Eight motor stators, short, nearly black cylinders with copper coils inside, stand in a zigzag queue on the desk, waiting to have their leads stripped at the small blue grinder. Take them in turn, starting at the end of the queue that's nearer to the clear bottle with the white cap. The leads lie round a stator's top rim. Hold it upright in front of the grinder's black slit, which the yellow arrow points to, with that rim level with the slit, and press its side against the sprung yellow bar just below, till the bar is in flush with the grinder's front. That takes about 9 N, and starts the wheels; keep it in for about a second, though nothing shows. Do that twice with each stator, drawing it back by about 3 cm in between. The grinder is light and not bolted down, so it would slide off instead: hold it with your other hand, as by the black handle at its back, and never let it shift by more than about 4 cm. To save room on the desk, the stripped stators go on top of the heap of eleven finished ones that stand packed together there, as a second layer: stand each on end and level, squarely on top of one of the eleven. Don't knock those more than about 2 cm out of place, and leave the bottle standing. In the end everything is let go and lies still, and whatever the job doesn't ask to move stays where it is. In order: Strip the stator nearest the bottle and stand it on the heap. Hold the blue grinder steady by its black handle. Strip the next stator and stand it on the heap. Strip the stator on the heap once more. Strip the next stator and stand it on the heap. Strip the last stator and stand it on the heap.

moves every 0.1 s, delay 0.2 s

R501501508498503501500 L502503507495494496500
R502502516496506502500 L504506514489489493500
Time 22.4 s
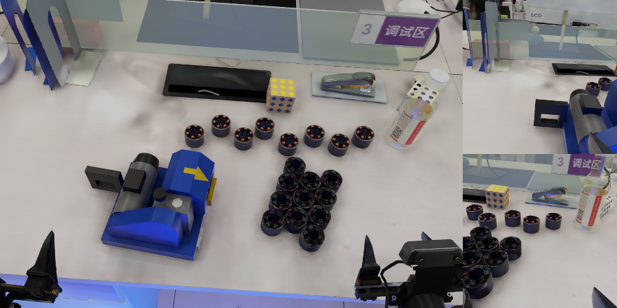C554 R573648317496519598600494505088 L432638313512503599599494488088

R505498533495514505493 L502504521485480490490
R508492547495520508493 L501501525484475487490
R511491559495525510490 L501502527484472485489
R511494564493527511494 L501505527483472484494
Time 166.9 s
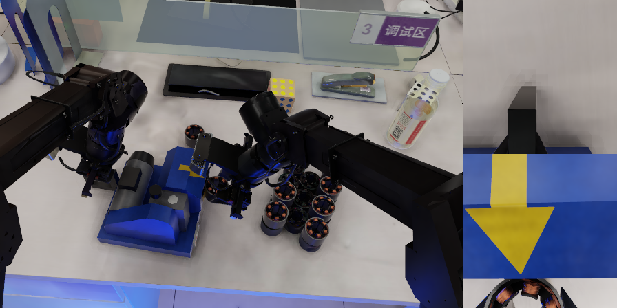C554 R501664345445583505516505599042 L445667355469595505516500599014

R477497504505496506490 L512503496498501495490
R477497504505496506490 L511503496498501495490
R477497504505496506490 L511504496498501495490
R477497504505496506490 L511504495498501495490
R477497504505496506490 L511504496498501495490
R477497504505496506490 L512503496497501495490
R478497504505496506490 L512503495497502495490
R478497504505496506490 L512503495498502495490
R478497504505496506490 L512503496498501495490
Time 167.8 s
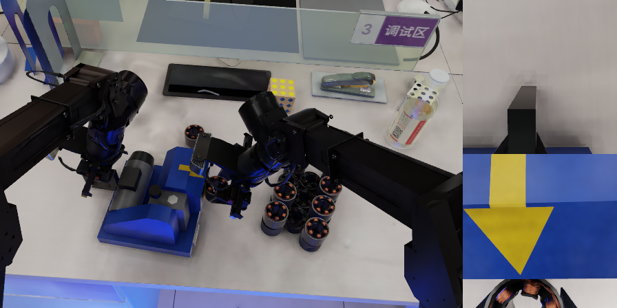C554 R501664346445583505516505599042 L445667355469595505516500599014

R478497504505496506490 L512504496498501495490
R478497504505496506490 L512504495498502495490
R485497503505497505490 L512503496498502495490
R493498502504497503490 L512503496497501495490
R503499501504497502490 L512504496497501495490
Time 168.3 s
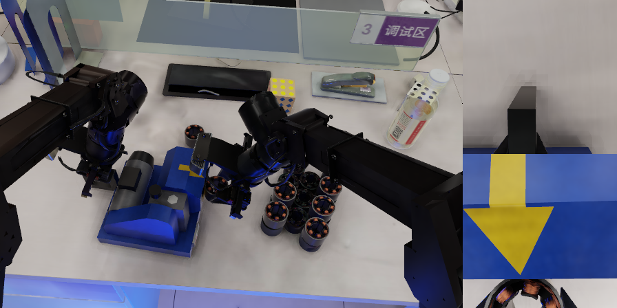C554 R501664346445583505516505599042 L445667355469595505516500599014

R513499500503498500490 L512504496498502495490
R515499501502499501490 L512503496498502495490
R520499500501501500490 L512503496498502495490
R522500507501515500490 L511504495498501495490
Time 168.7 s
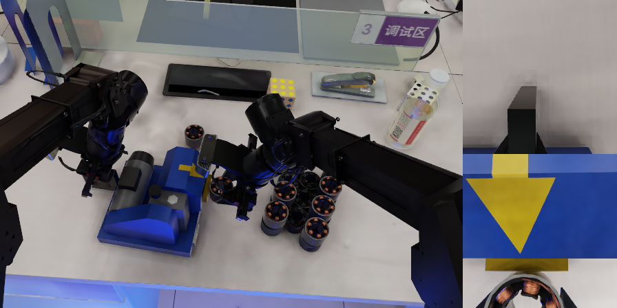C554 R504664345445583506515503599042 L445667355469595505516500599014

R520500513501527500490 L511503495498501495490
R518499520501535499490 L511503496498501495490
R519499524501538499490 L511504496497501495490
R521500524501539499490 L511503495497501495490
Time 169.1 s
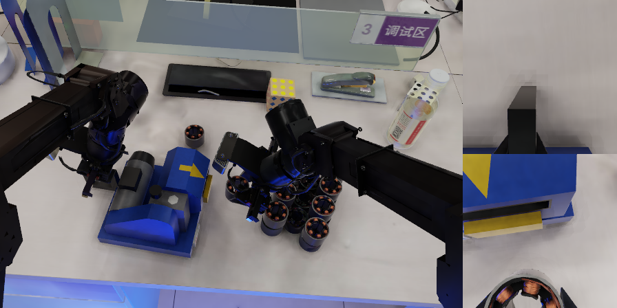C554 R511664347447583517535503594042 L445667355469595505516500599014

R521500522501539499490 L511503496498501495490
R522499520501539499490 L510503496498501495490
R524498519501539499490 L510503496498501495490
R526498517502539498490 L510503495498501495490
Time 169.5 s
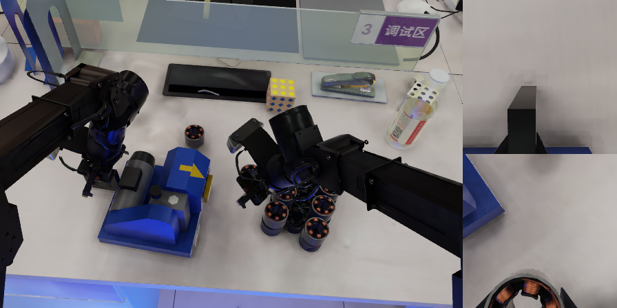C554 R517664353459584536569502572042 L445667355469595505517500599014

R528498515502539498490 L510503495498501495490
R529498513502540498490 L510503496498501495490
R531499512501540498490 L510503496497501495490
R531500510501540497490 L510503495497501495490
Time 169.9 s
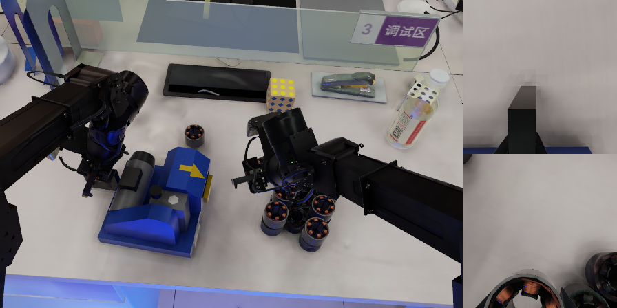C554 R526664358483584552596502528042 L445667355469595505517500599014

R532502507501540497490 L510503496498501495490
R527503501501536496490 L510503496498501495490
R524505497501532496490 L510503496498501495490
R515507492501520496490 L510503495498501495490
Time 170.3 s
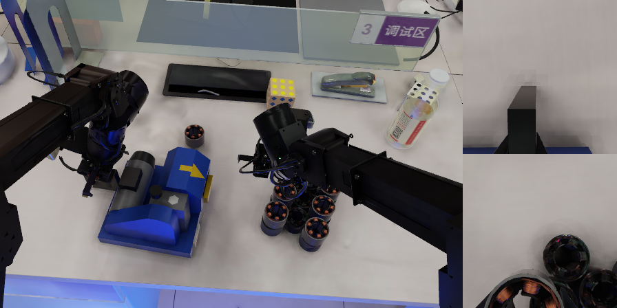C554 R534664361508584553598502482042 L445667355469595505517500599014

R509508490502510495490 L510504495497501495490
R507504494502504495490 L510504495497501495490
R507499500502503495490 L510503495497501495490
R507496503503503496490 L510503496498501495490
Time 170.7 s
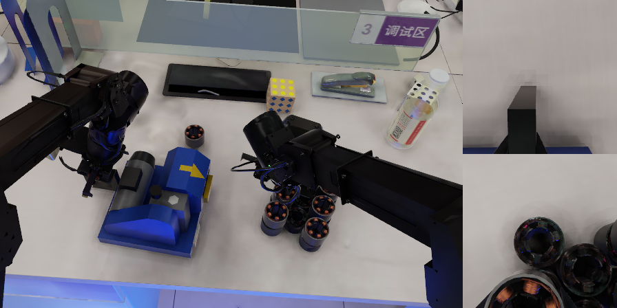C554 R536667358519585549593501463042 L445667355469595505517500599014

R508496503503502496490 L510503496498501495490
R508496503503502495490 L510503496498501495490
R508497503502502495490 L510503495497501495490
R507497502502502496490 L510504495497501495490
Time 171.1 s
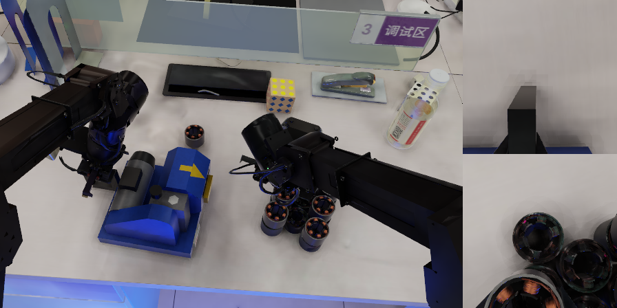C554 R536667357519585549593501462042 L445667355469595505517500599014

R504498501 L510504496497501495490
R502499500 L510503496498501495490
L510503496498501495490
L510503496498501495490
